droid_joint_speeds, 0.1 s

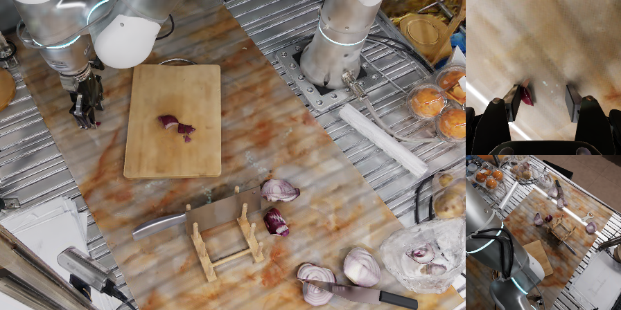R joints 4 -40 -8 102 9 51 28, 622 -139 11, -1 0 -100, -61 -79 0, 51. Camera 642 543 999, -25 -38 -89, -88 48 4

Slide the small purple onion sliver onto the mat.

[0.02, 0.05, -0.10, 0.09, 0.11, 0.02, 0.33, 0.47]
